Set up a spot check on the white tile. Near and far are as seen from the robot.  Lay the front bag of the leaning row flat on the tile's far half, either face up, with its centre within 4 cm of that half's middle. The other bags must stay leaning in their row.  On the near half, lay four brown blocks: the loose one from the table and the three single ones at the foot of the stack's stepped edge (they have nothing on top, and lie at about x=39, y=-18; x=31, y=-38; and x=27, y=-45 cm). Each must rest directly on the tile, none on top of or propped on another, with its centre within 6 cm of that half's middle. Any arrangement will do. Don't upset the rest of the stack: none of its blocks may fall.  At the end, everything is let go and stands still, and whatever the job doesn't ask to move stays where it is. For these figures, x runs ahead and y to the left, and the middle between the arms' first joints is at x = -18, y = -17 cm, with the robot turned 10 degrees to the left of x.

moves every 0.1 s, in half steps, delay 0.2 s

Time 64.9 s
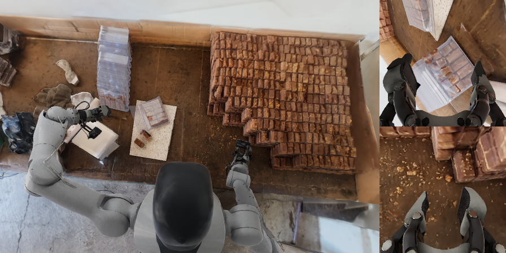C576 R574817298529562573596486474049e584785180 L390788338564572526433569474086e371704256

R511506499
R506504500
hold
hold
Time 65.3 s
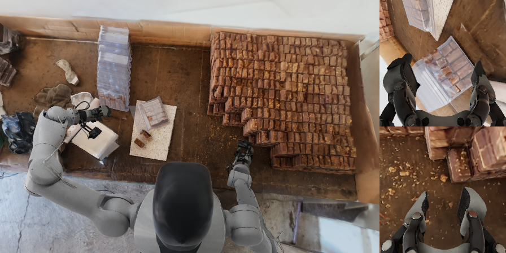C576 R576818298530562572595486473049e583785179 L390788338564572526433569474086e371704256

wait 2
R504502514
R506504529
R507500531
R503496526
R500490519
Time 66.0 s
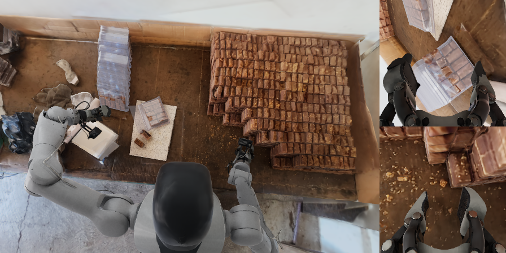C576 R577819301530562572595485473049e583786182 L390788338564572526433569474086e371704256

R500486515
R492488512
R486488512
R479490513
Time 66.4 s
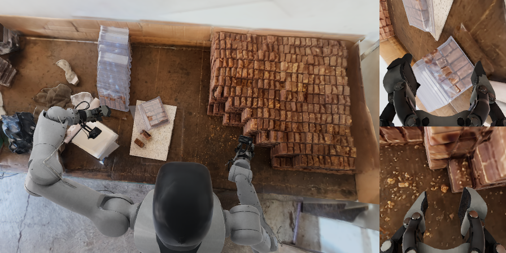C576 R577819303530564571595486472051e583788186 L390788338564572526433569474086e371704256

R475488513
R472488517
R472490517504498499508
R473490515e478516510
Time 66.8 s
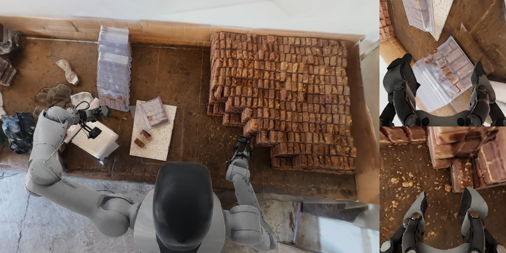C576 R575819303531564570595485472053e583789187 L390788338564572526433569474086e371704256

R500500500500500500500
R500500500500500500500
R513498498
hold
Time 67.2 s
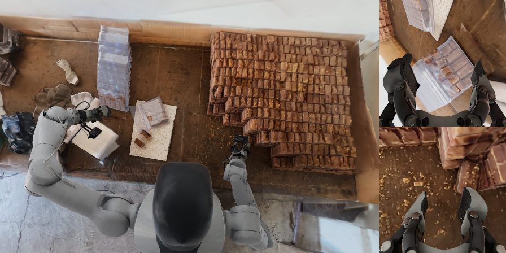C576 R572818304530564571595486472051e580791188 L390788338564572526433569474086e371704256

hold
hold
R506500487502508501504
R510498476501514502500
R503502478499510504500
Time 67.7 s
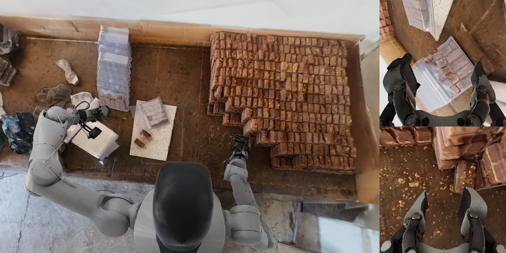C576 R574818304533563571594484470050e580791187 L390788338564572526433569474086e371704256

R509502490501514504500e461514492
R518502497503522505500e443522501
R517504499502524507500
R508502500503514505500
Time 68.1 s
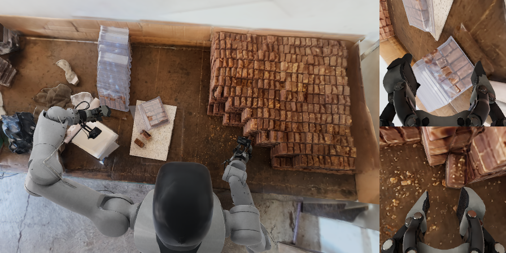C576 R576818301539563568591486461046e576792185 L390788338564572526433569474086e371704256

R508500502501512502500e455514503
R513502500501516502500e442516505
R513502500502518507500
R513502500503518505500
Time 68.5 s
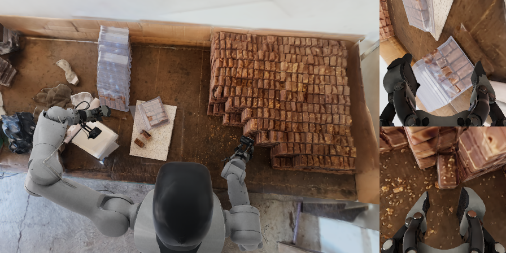C576 R579818301545563563586488451046e568795187 L390788338564572526433569474086e371704256

R510500503501512502514e451510508
Re460506500
R498502499501502502495
R501500498502500501488
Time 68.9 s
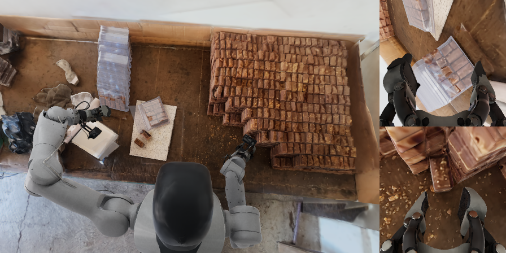C576 R581818301549563560582490443053e560797188 L390788338564572526433569474086e371704256

R501502498499500502491
hold
hold
hold
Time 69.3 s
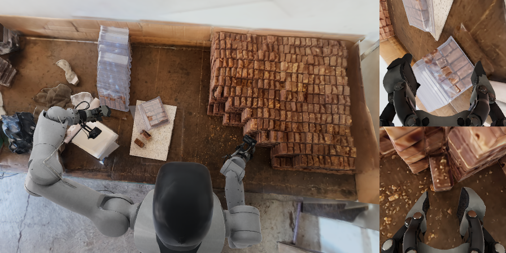C576 R581818301549564559581491443046e558797188 L390788338564572526433569474086e371704256

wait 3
R501498509
R505498518
R503498524
R500500521e474510523
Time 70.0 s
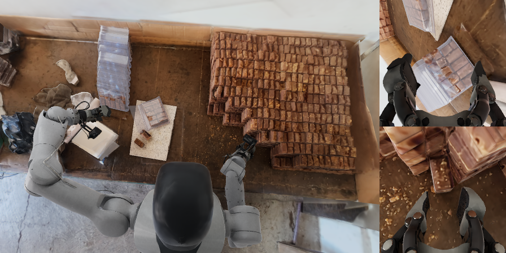C576 R581818302549564560582491443046e558798189 L390788338564572526433569474086e371704256

R493502517e466508515
R486504510
R496506513
R506508521
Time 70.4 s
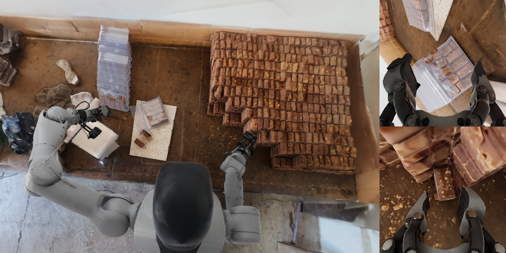C576 R581818305550563559581491442046e555799193 L390788338564572526433569474086e371704256

R505506518500498500460
R500500500500500500460
R500500500500500500465
R504500501500500500469
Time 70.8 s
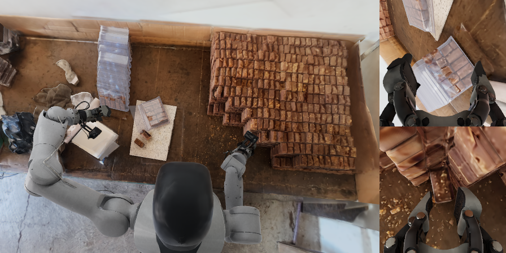C576 R583817305551563559580491440034e554799194 L390788338564572526433569474086e371704256

R502502501500500500469
R502502501500500500469
hold
hold
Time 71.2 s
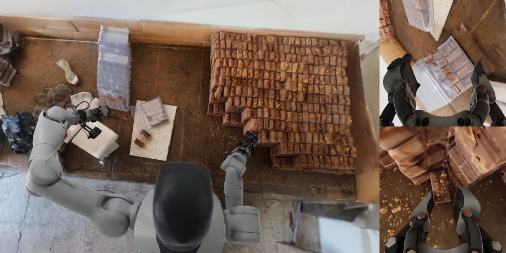C576 R583817305551563559580491441032e554799193 L390788338564572526433569474086e371704256

R497500491
R491498481
R487496475
R483494474e477492474
R486472479e472496487
R487450481
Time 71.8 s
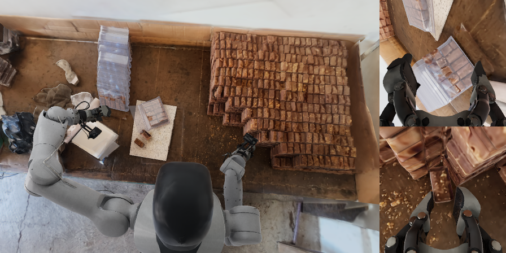C576 R581816302551563559580491441032e553798190 L390788338564572526433569474086e371704256

R494460494
R498484501
hold
hold
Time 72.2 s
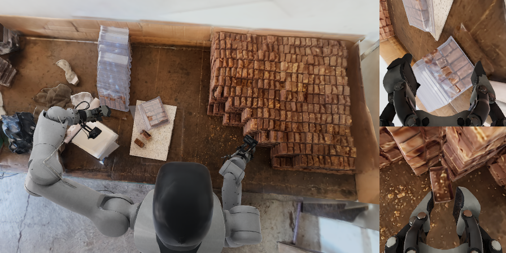C576 R580810299551563559580491440032e550798189 L390788338564572526433569474086e371704256

R468498503500486500490
R438498506500470500490
R449498503500476500490
R451498502499476498490
R436496505499468498490e508492480
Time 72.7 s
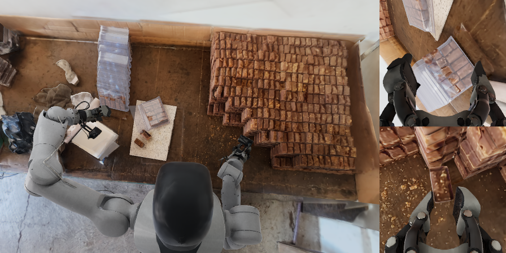C576 R572809300544563564586491450032e551797187 L390788338564572526433569474086e371704256

R449498503500474500490e501492484
R450498506499476502490
R438498512500470500490
R448498511500476500490
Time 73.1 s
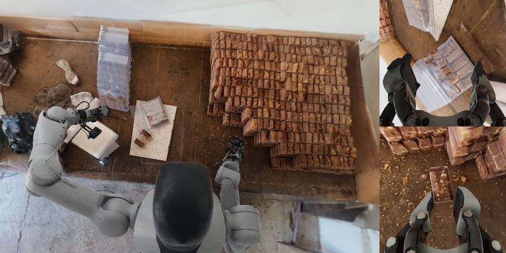C576 R562809301531563571594491467032e553796184 L390788338564572526433569474086e371704256

R448496511500476500490
R435494514500470500490
R449496509501476498490
R448496505501474498490
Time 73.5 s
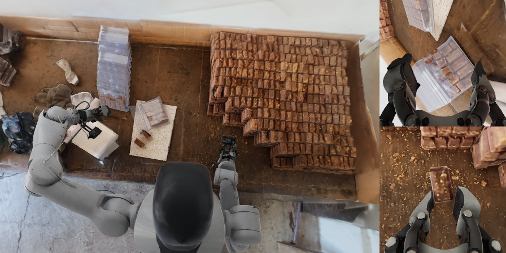C576 R550809303517564575598491485032e556796184 L390788338564572526433569474086e371704256

R434496505500466500490
R451496504502476501490
R453494502502476499490
R436496497500468500490
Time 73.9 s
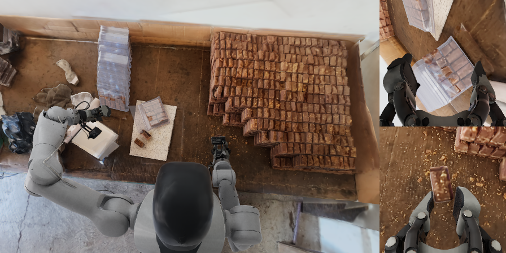C576 R539808304502564577599491505032e559796186 L390788338564572526433569474086e371704256

R454496499500476500490
R456496499501476498490e524502518
R438496498501468498490
R454498499500476500490
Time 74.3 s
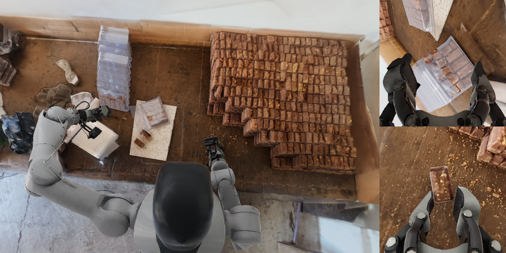C576 R529807304488563577597491523032e562797188 L390788338564572526433569474086e371704256

R455498503500478500490
R440498505501470498490
R453496504501476498490
R453496504500476500490
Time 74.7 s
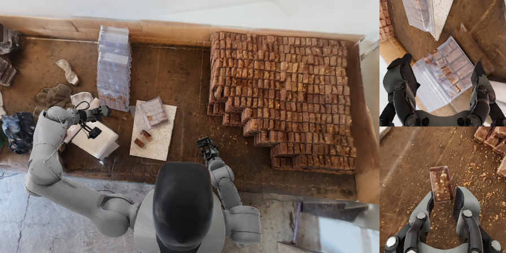C576 R518807303473563573591491541032e565798193 L390788338564572526433569474086e371704256

R438498504500470500490
R448498505500476500490e514504542
R447498503502480501490e511504541
R438500498502476499490
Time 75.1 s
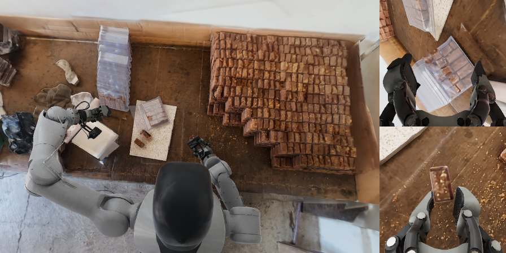C576 R506806304460563566581492558032e565799200 L390788338564572526433569474086e371704256

R428502495501474498490
R429500493500478500490
R424500489500482500490
R422502487500484500490
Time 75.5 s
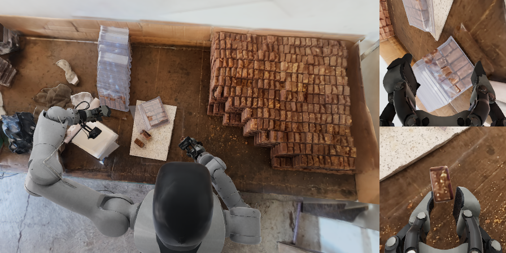C576 R494807303450563559571491570032e565800208 L390788338564572526433569474086e371704256

R445500489500488500490e493502529
R447502488500490500490e494500527
R440506486500490500490
R427506480500488500490
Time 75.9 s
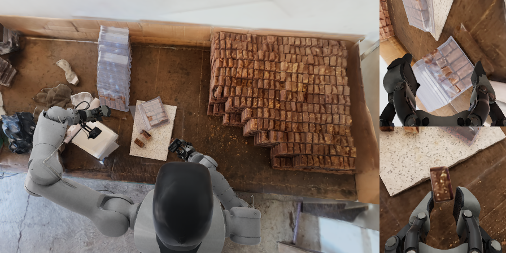C576 R481807301444563554564491577032e560801213 L390788338564572526433569474086e371704256

R446502486500492500490
R446502486499492502490
R436504485500490500490
R425504479500488500490
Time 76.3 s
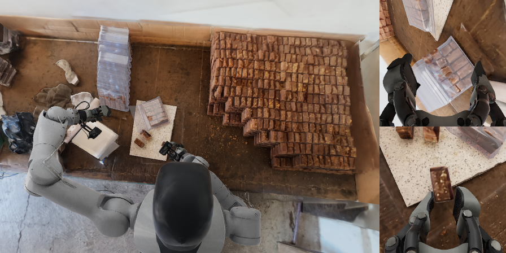C576 R470808298441564550558491581032e556801216 L390788338564572526433569474086e371704256

R446500486499492502490e483498522
R447504488499494502490e483498522
R439510488502492499490
R430512483500490500490
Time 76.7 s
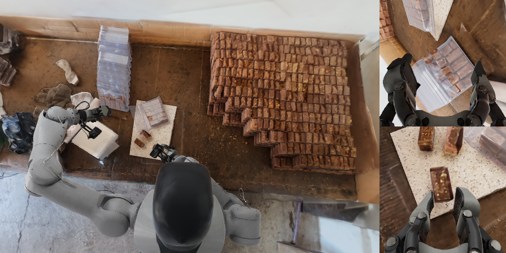C576 R458809295438563546553492584032e551801220 L390788338564572526433569474086e371704256

R446522492500494500490
R463534503
R482530503
R494516500
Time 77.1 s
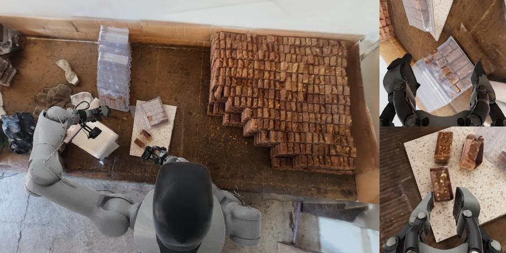C576 R447813293436563543549491586032e546801222 L390788338564572526433569474086e371704256

R501512498498498499514
R502512499498498499513
R502512499499500498511
R502506499
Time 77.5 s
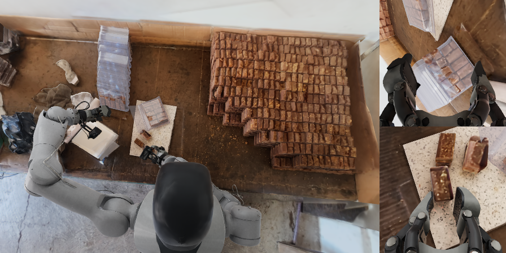C576 R445814293435562543549491587037e545801223 L390788338564572526433569474086e371704256

hold
hold
hold
R507480496
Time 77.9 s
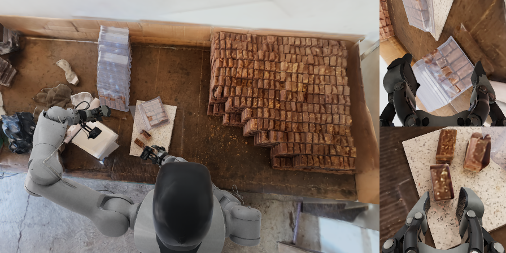C576 R445815293435563543549491587043e545801223 L390788338564572526433569474086e371704256

R513458491
R514442490
R515442492e506498514
R507462498e506498514
R501482502
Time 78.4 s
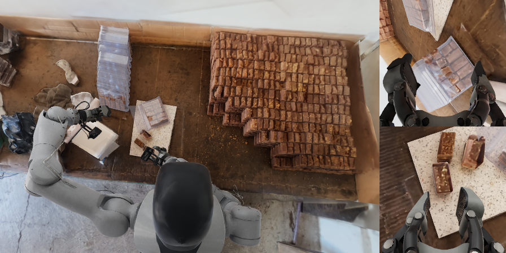C576 R448808291436564543549491587043e545801223 L390788338564572526433569474086e371704256

hold
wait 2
R523500522500510500500
R545502543500522500500
R556502555502528499500
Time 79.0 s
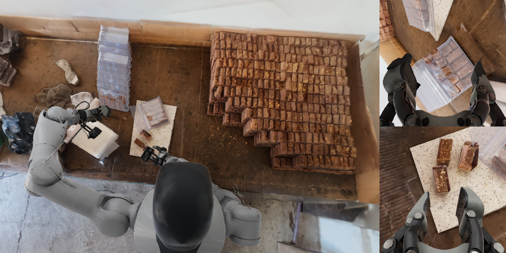C576 R449805291436563544550491586043e546801224 L390788338564572526433569474086e371704256

R555504552501526498500
R555504552501526498500
R556502555501528498500
R556504550501528498505e510498509
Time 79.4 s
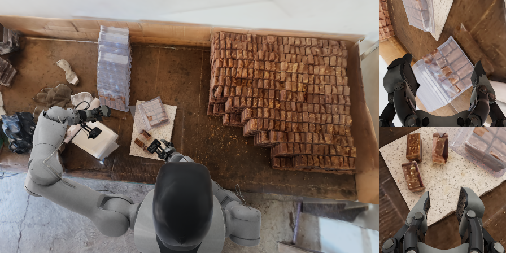C576 R459805302445563555564490576043e547801224 L390788338564572526433569474086e371704256

R556504550500528500505e509498511
R551504547501524498500
R552504547501528498500
R556504550501532498500
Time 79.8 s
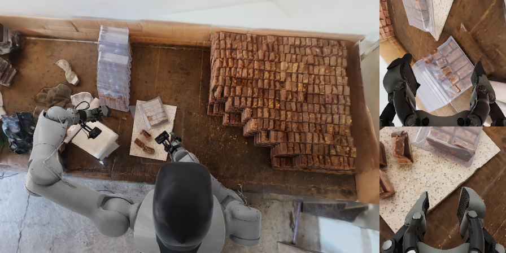C576 R470806311457564564578490562047e549801225 L390788338564572526433569474086e371704256

R541502538502524499500
R541502536502526499500
R550504542500534500500
R535504529500524500500
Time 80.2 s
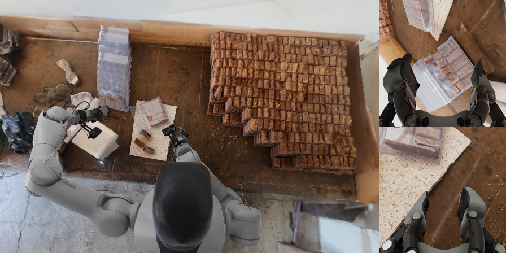C576 R480807320472563572588488545048e548800226 L390788338564572526433569474086e371704256

R533502529500524500500
R546504535501532498500
R554506542501538498500
R553506539501540498500e457494504
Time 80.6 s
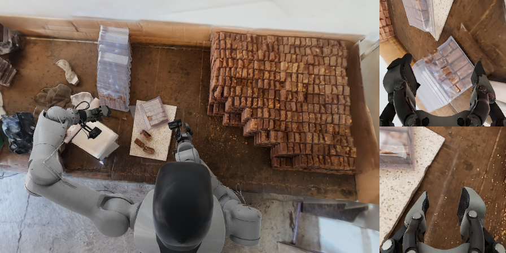C576 R489808327488563576596487526048e544800227 L390788338564572526433569474086e371704256

R553508537500540500500e453492504
R552512535499538502500
R557520534500534500500
R555522532501528498500
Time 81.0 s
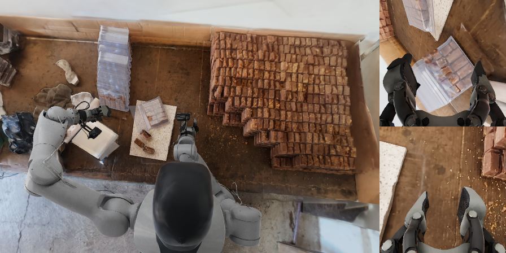C576 R500809335511563577599486498048e538799229 L390788338564572526433569474086e371704256

R549520525501524498500
R527510515500514500500
R520510510500506500500e487498494
R522512509500506500500e490500491
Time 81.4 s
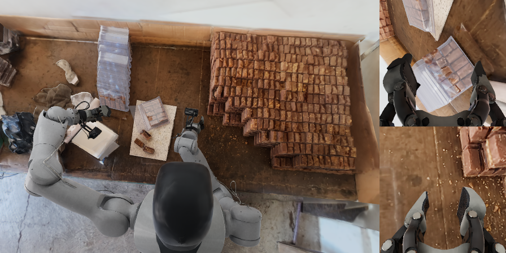C576 R510814340526562574597485479048e535797231 L390788338564572526433569474086e371704256

R526520504498508501500
R520516504
R517512505500504500500
R516512503
